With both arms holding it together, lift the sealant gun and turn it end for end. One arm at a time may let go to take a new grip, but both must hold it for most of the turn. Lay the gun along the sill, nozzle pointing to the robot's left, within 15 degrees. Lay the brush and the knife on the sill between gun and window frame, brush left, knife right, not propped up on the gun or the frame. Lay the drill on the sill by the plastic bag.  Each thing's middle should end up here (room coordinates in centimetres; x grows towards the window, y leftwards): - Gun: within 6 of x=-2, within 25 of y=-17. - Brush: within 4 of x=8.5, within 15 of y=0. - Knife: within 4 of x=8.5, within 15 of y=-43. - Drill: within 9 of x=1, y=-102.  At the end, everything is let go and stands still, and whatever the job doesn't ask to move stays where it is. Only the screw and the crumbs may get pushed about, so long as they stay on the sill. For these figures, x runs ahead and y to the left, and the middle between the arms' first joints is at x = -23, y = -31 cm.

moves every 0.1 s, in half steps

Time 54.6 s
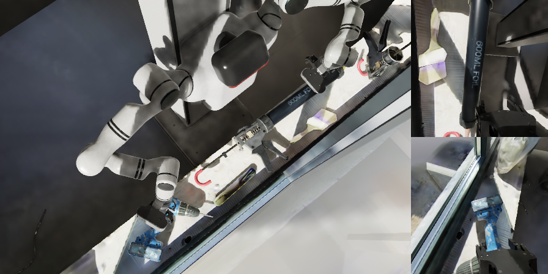C576 R455852262482594470414500550064e421759298 L601850401501595531434477572063e616765426

R471558454500500500500
R472568452
R479566471
R491558484e507544514
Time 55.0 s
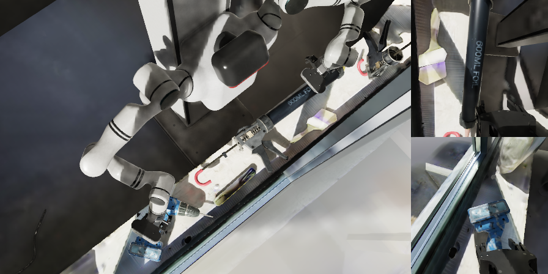C576 R450864253482594470413500550064e422764299 L601850401501595531434477572063e616765426

R498542496e505536513
R500530500
R501516498
R500512500
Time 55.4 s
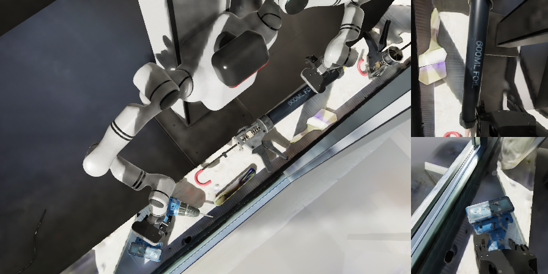C576 R449869253482594470414500550064e423769301 L601850401501595531434477572063e616765426

R502506501500498500460
R503504502500498500460
R503502502501498498460
R502502501501498498460
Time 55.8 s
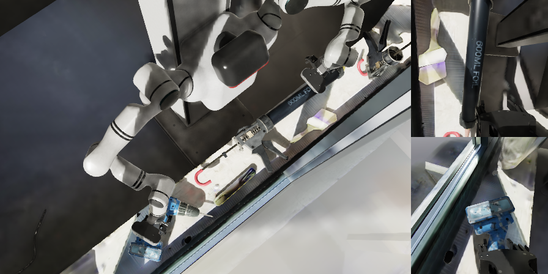C576 R449869253483594470413500550054e423769301 L601850401501595531434477572063e616765426

R502502501500500500460
hold
hold
R503502502
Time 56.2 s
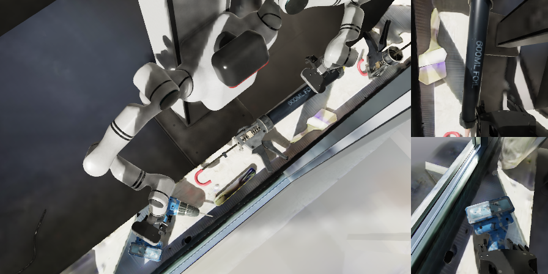C576 R449869253483594470413500550054e423769301 L601850401501595531434477572063e616765426

hold
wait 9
R502498501
R500492500
R497476498
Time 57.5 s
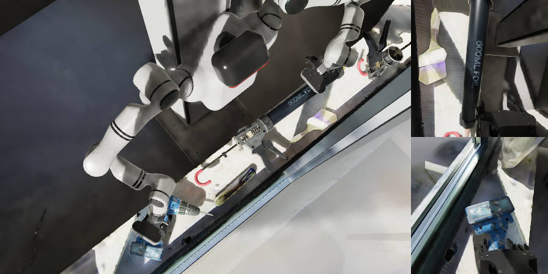C576 R450869254483594471413500550054e422768301 L601850401501595531434477572063e616765426

R488458489
R459436465
R435424449496504502490
R403430432496508502490
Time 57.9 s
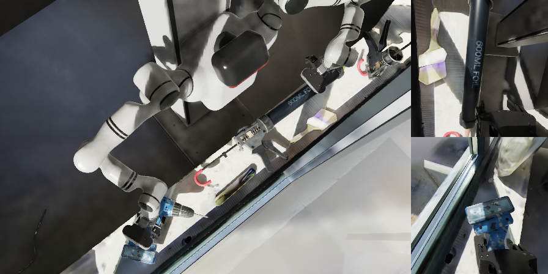C576 R442859250484595472413500550054e419760301 L601850401501595531434477572063e616765426

R388442422496510502490
R381470419494512501490e487490513
R384494422494512501490e501520506
R399528434496512499490
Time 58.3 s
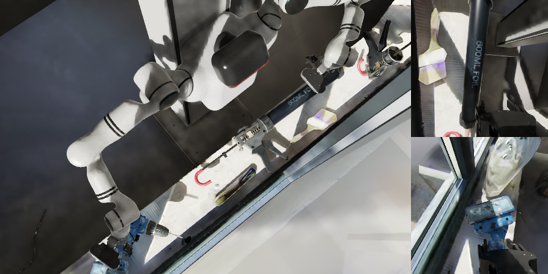C576 R419856236480594473417498555054e418758302 L601850401501595531434477572063e616765426

R414548442498510499490
R453550451497506498490
R480546465495506497490
R497534479
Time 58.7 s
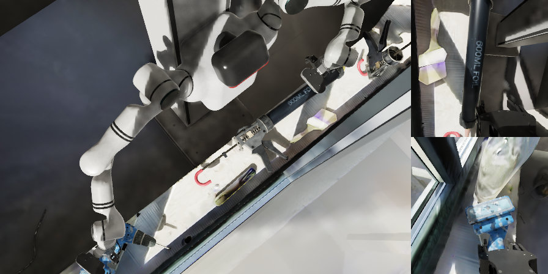C576 R409867230480594474419499559054e424766298 L601850401501595531434477572063e616765426

R497520483
R498506484
R500500486
R501498488497500501514
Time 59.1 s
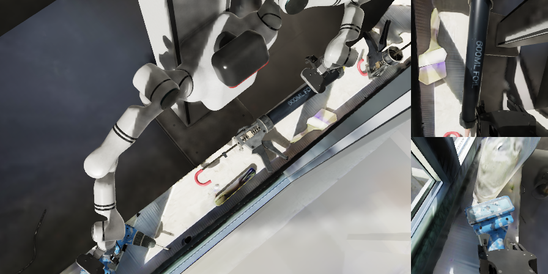C576 R408869229480594473419499559054e426769298 L601850401501595531434477572063e616765426

R501496491497498501511
R501496491498498499510
R497498498
R497498498
